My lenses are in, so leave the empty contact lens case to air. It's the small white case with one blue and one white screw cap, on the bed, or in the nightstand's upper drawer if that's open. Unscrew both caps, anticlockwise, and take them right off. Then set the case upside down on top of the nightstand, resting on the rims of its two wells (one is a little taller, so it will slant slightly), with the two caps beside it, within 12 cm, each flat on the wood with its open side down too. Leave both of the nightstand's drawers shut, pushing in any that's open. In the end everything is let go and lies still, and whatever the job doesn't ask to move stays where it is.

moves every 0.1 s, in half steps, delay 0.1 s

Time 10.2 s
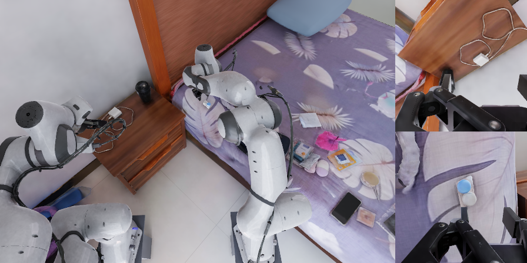C559 R502765461500600498418499443052e537662353 L389694369499589546400499499089e408648221

R497498517504496499500
R497494517504496499500
R497494517
R499496515
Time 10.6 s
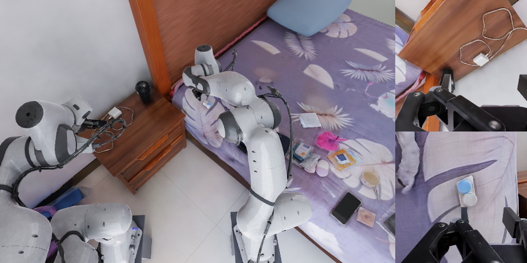C559 R502765461500600498418499442052e537663353 L389694369499589546400499499089e408648221

R499496515
R499496515
R499496515
R498496513
R498496513
R498496513
R498496513
R498496513
R498496513
R498496511
R498498509
R499500504
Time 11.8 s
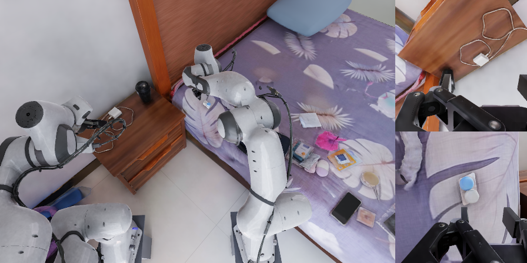C559 R502765463501600499419500441052e537663353 L389694369499589546400499499089e408648221

hold
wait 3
R510520500509496502500
R522538498517494505500
R523538493515494505500
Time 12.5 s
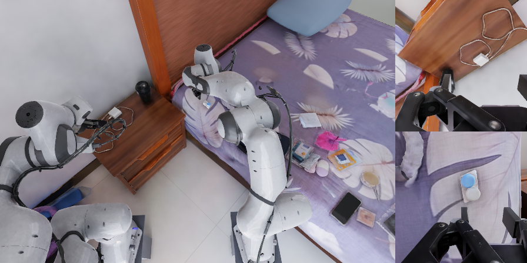C559 R502765464500600502420501440052e537664354 L389694369499589546400499499089e408648221

R527542482511496504500
R524532477507496503500
R518518478
R514514477
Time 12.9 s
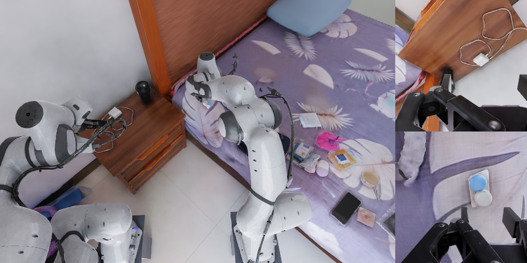C559 R504774465498600508421504439052e538664354 L389694369499589546400499499089e408648221

R510512480
R511510482
R509512486
R510514488
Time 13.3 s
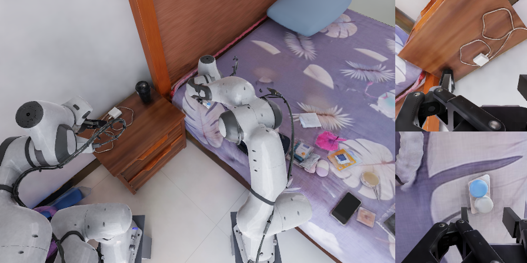C559 R504776464498600509422504438052e538664354 L389694369499589546400499499089e408648221

R508514490
R509516492
R509518492
R509514492
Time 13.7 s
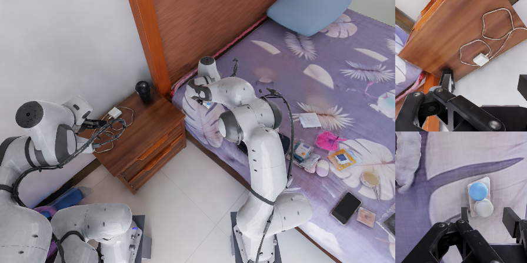C559 R504778464498600508422504438052e538664354 L389694369499589546400499499089e408648221

R509510492
R509504494
R509502494
R507500493
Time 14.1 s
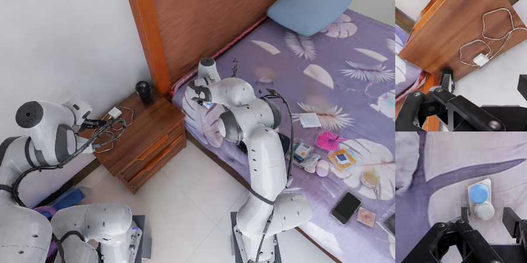C559 R504779464498600509422504438052e538665355 L389694369499589546400499499089e408648221

R505500493
R505500493
R505500493
R505500493
R505500493
R505498493
R503496493
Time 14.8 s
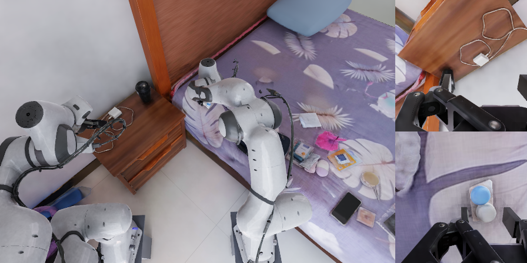C559 R505780464498600509422504438052e539665355 L389694369499589546400499499089e408648221

R501494494
R501492494
R501492494
R501494496
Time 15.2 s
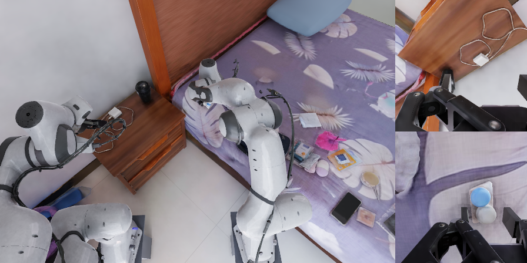C559 R505780464498600509422504438052e539665355 L389694369499589546400499499089e408648221

R502496498
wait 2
R501494496
R501490496502500500500
R501490496
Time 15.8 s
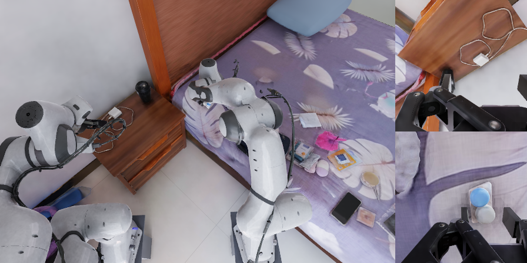C559 R505780463497600509422504438052e539664354 L389694369499589546400499499089e408648221

R501492496
R501494496
R501496496
hold
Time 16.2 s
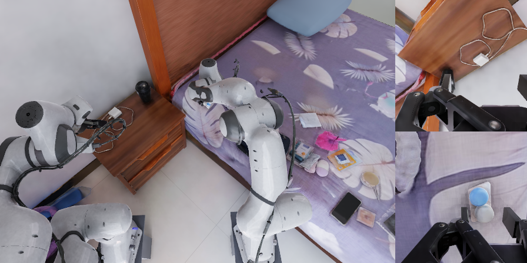C559 R505779463497600510422504438052e539663354 L389694369499589546400499499089e408648221

hold
hold
hold
hold
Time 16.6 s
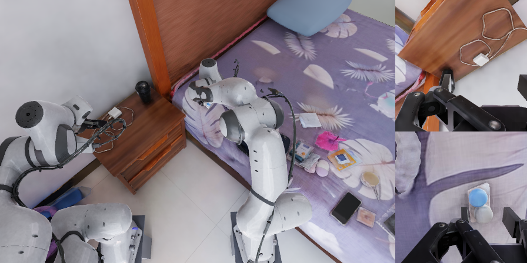C559 R505779462498600509422504438052e539663353 L389694369499589546400499499089e408648221

R499504504
R499508506
R499506506
R499506506
R499506506
R499506506
R499506506
R499506506
R499506506
R499506506
R499506506
R500506508
R500502508
R500500508
R499500506
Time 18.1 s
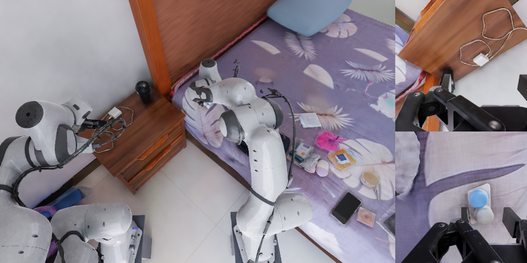C559 R505779463498600509422504438052e539663354 L389694369499589546400499499089e408648221

R499498506
R501498504
R501498504
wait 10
R500500498500502500460
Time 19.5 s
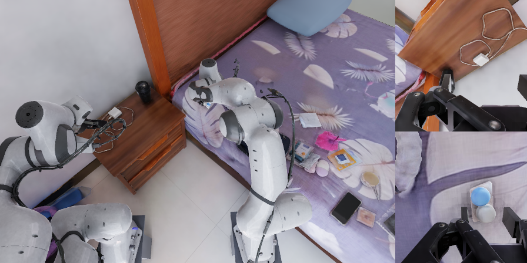C559 R505779464498599510422504438052e539664354 L389694369499589546400499499089e408648221

R500500498500502500460
R500500498500502500460
R500500498500500500460
R500500498500500500469
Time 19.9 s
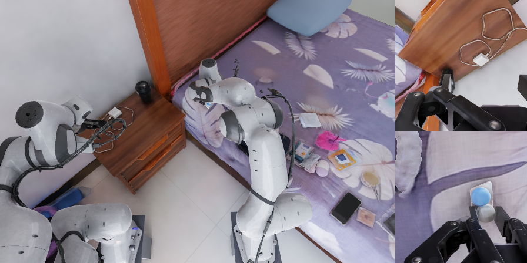C559 R505779464498599510422504438027e539664354 L389694369499589546400499499089e408648221

R500500498500500500477
R500500498500500500478
R500500498500500500478
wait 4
R500494498 L500504502500500492500
R500486498 L501508506501502485500
R500474498 L502516510501504473500
R500460498 L505522515503506465500
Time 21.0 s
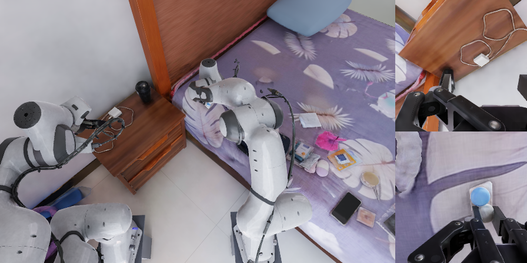C559 R505779464498599510422504438023e539663354 L389695369501589546400502498089e407648221

R500434498 L508528521503508455494
R499414494 L512530528504510448494
R500382488 L514532532506510446493
R501358484 L513532534505510444500
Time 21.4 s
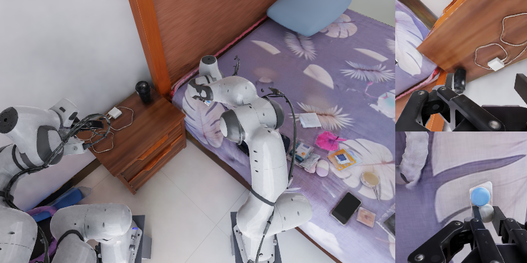C559 R505773466497599512422505438023e539661353 L389698370521586547403523500082e401647222

R484346469491502504490 L511532535503508444495
R465344456485504509490 L509530535504508446500
R429370432478506521490 L507528535504508446495
R402398416473508530490 L505526536506508446500
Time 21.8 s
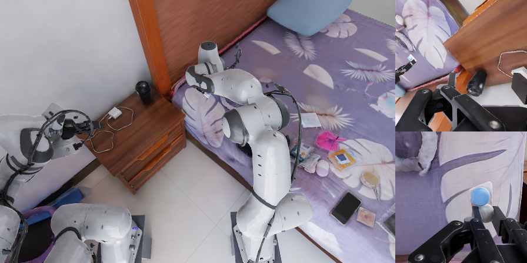C559 R503752464496599510421503439023e540654348 L390704372546576547413550504076e389645225

R383428405470510534490 L501524536506508446500
R378444402467510537490 L499522537504506446500
R378450400467510537490 L497522537504506448495
R380448400467510539490 L497522535502508449495
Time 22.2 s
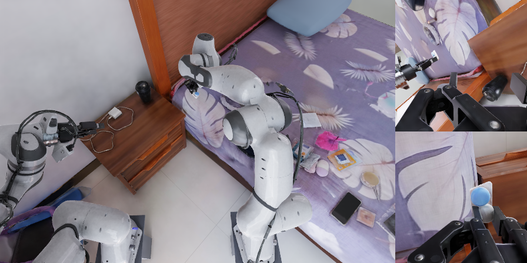C559 R485742453481598498419483444023e540650344 L391708375566558547431572508073e377645231

R380444401467510539490 L496524533502510449494
R382442397467510539490 L498522531504510446500
R383440395467510537490 L498522529504510446500
R383440393467510537490 L497520527504510446500
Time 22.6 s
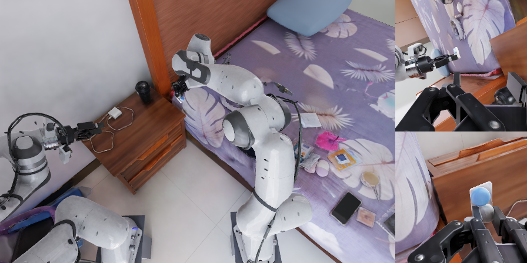C559 R464736440460590485422458453023e539648343 L391713379581535547456589511066e362647239

R384440390467510537490 L497520527504512446494
R386440390467510537490 L495518527506512446494
R389440392467510537490 L496514529505510444494
R389440394467510537490 L496510529507510444500
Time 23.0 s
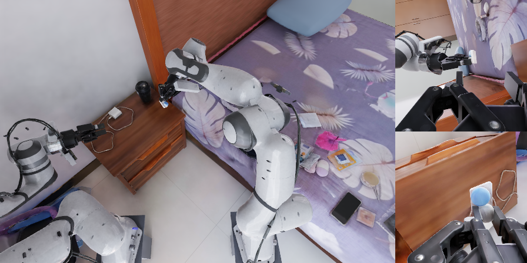C559 R447730428445580476429440463023e539647342 L391718381588515544477597512060e350653247

R390440398469512537490 L495508527509508441495
R388440400469512537490 L495506527509508441500
R389442406471514536490 L493504526509506443500
R392444407473514536490 L493502526510506447500
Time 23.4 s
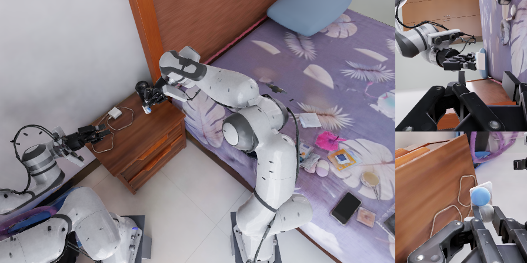C559 R428723414430563466440423478023e538647341 L392722384591493541502599513055e338664254

R402452418476512531490 L493500524509506453500
R412460426481510528490 L492500522508504460500
R427476441488508521490 L492498520507504466500
R433490452493506516490 L491498516507504472500
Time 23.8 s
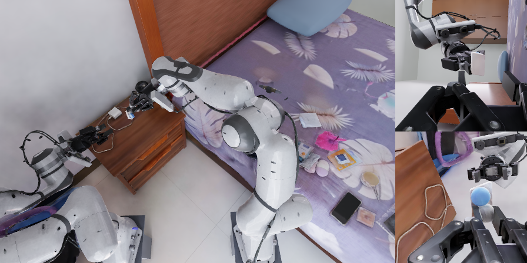C559 R412717403420548463451413492023e536646340 L392724386588474539523596514055e331678258

R444502464498504511490 L491496514507504476500
R447510472500502508490 L492498512506504478500
R455510478502502508490 L492498512504504481495
R458508484502502508490 L494500511504504481495
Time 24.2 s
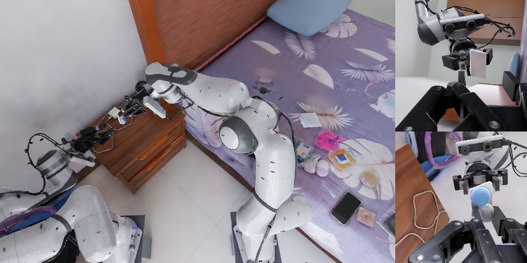C559 R404719397419545463453412495023e533647339 L391725387585464538533593516054e328686260

R463504489502500508490 L494498509503502485500
R467500490502500508490 L494496509504502489500
R470496494502500508490 L495494507502502491500
R471494498502502508490 L495494505503502493500
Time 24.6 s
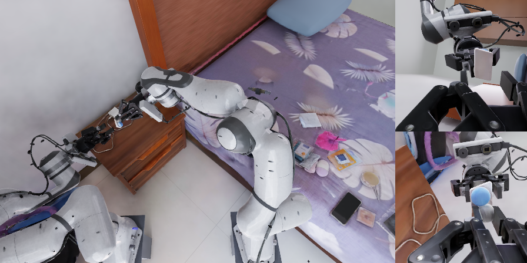C559 R401722394419545463453412496023e532648340 L391725387584460538536592516050e327689260

R476490501504502507490 L495496505503502495500
R480486502502502508490 L495496505503504495500
R482484504502500508490 L495496505503504495500
R485484505502500508490 L497496505503504495500
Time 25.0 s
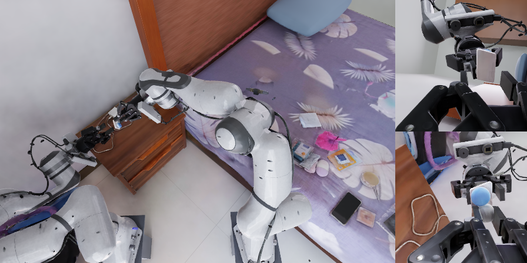C559 R399723394419545463453412495023e531649340 L391725388583460538537591516050e327689260

R487484505502500508490 L497498505
R486486503502500508490 L498498502
R488486500502500508490 L496498503
R488486500502500508490 L496498503
R488486500502500508490 L496498503
R488486500502500508490 L498498502
R488486500502500508490 L498498502
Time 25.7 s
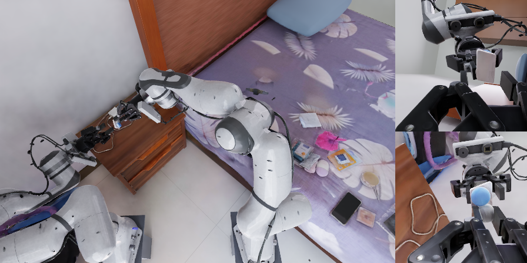C559 R399722394419545463454412495023e531649340 L391725388583459537537591517050e327689261

R488486502502500508490 L499498504
R492490502 L499498504
R496494503 L498498502
L496498503
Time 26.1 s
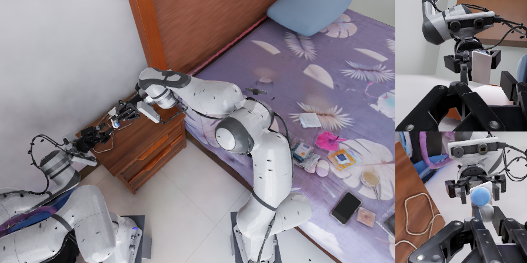C559 R397721394417543463456410495023e531649340 L391725388583459537538591517050e327690261

L496498503
L496498503
hold
hold
hold
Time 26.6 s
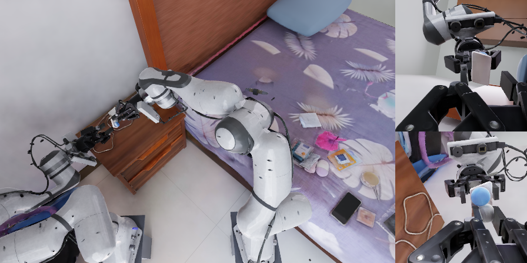C559 R397721394417542463457410495023e531649340 L391725388583458537538591517050e327690261

hold
hold
hold
hold
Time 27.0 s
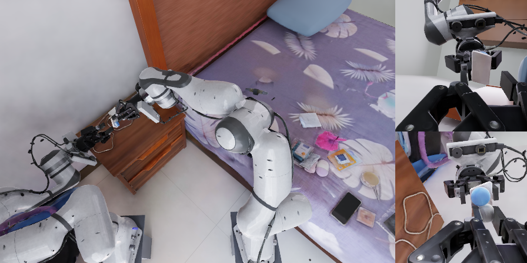C559 R397721394417542464457410495022e531649340 L391725388583457536539590517050e326690263

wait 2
L513496502
L524494506498498502500
L524494506
L530492508
L531492510
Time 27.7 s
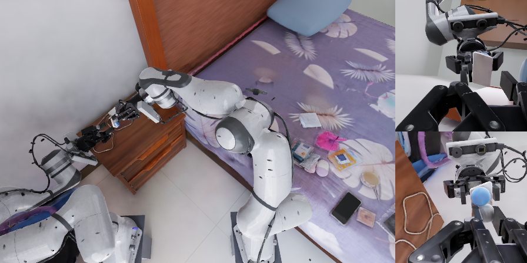C559 R397721394417542464457410495022e531649340 L392724388583456535540590517050e326690263

L529494513499496506500
L529496515499496506500
L529496515499494506500
L525498513497494507500
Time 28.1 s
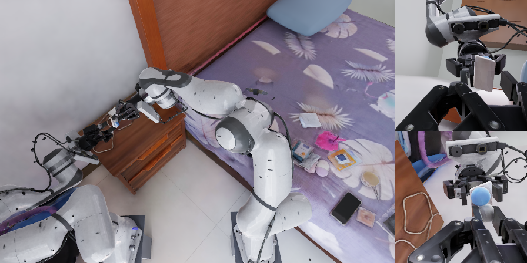C559 R397721394417542464457410495022e531649340 L394723389583456535541590517050e326690264

L523498514497494507500
L523498512499496506500
L520500510499496506500
L516500509499496506500
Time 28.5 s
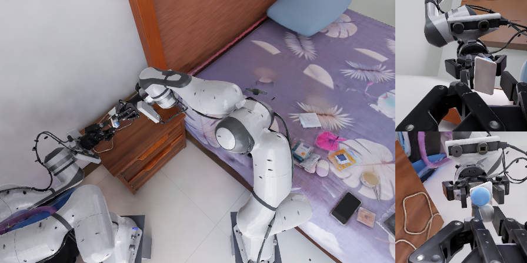C559 R397721394417542464457410495022e531649340 L396722390583456535540590516050e326690264

L514502509499496504500
L512502510499494504500
L512502510499494504500
L512504508499494506500
L514504507499496506500
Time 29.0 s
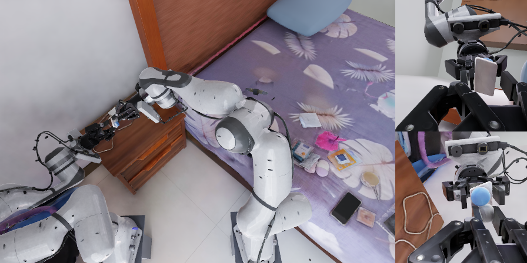C559 R397721394417542464457410495022e531649340 L396722390583456535541590517050e326690264

L512504508499496506500
L512502508499496506500
L512502508499496506500
L512502508499496506500
L512504508499496506500
L512504508499496506500
L511502506499496504500
L511502504
L509502502
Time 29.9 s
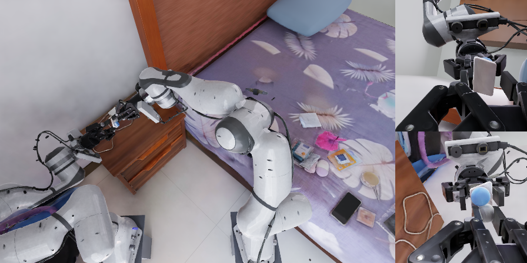C559 R397721394417542464457410495022e531649340 L397722390583457536540590516050e326690264

L509502502
L507500503
L507500503
L507500503
L507500503
L505500503
L505500503
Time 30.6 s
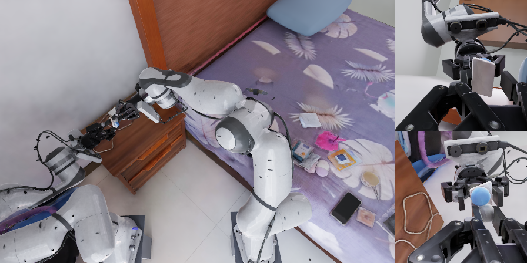C559 R397721394417542464457410495022e531649340 L398722391583458536539591516050e326690264

hold
hold
hold
hold
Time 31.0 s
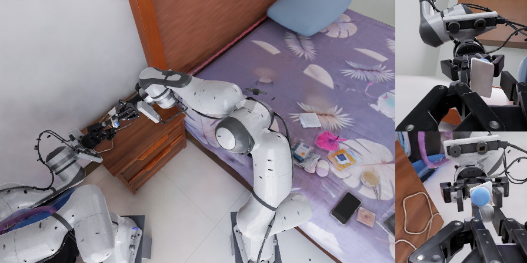C559 R397721394417542464457410495022e531649340 L398722391583458536538591516050e326690264

L498498498500498500460
L498498498500498500460
L497498496500500500460
L498498498500500500463
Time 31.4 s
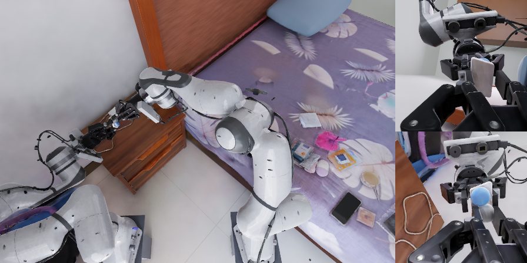C559 R397721394417542464457410495022e531649340 L398722391583458537538591517033e326690264

L500500498500500500471
L500500498500500500471
L500500498500500500471
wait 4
R500498498535482513490
R500498498569466529490
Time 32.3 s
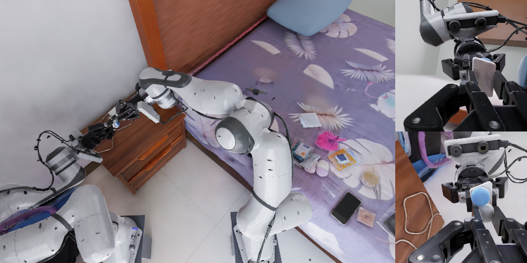C559 R397721394417542464458410491022e531649340 L398722391583458537538591517029e326690264

R500498500598452542490
R500500500611444547490
R500500500580460535518
R500502502547476521518
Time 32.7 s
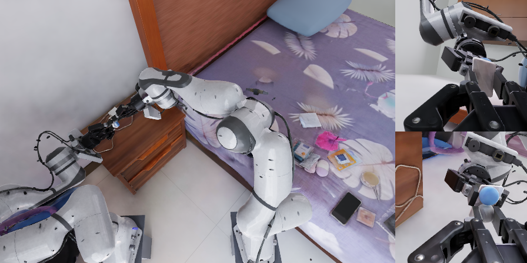C559 R397720394417542464484420442022e532649341 L398722391583458537538591517029e326690263

R500504502522488510518
R500506502511494504511
R501508504506498501500
R503508505
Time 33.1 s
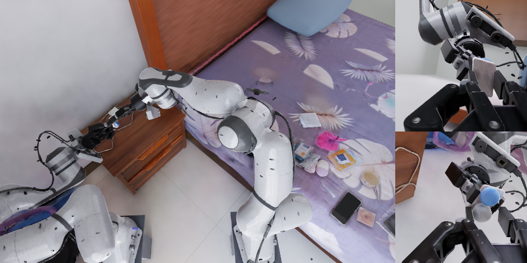C559 R397719393417541463491424435041e532649341 L398722391583458537538591517029e326690263

R504510507
R504510507
R504510507
R504510507
R504510507
R503508505
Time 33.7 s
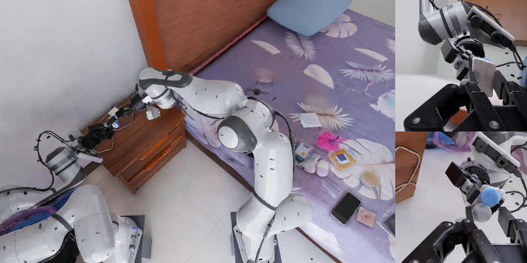C559 R397719393417542464491425435041e532649341 L398722391583458537538591517029e326690263

R503508505464518485500
R501506504428536467500
R500502502397552453500
R498500500382560448500
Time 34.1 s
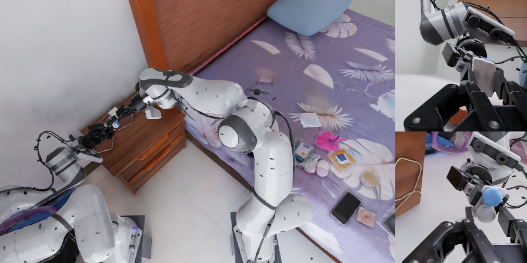C559 R397721394417542464479416451041e532650342 L398722391583458537538591517029e326690263

R498496498411544463460
R495490497444526476460
R498486498471512489462
R500488498484506493471 L500494500
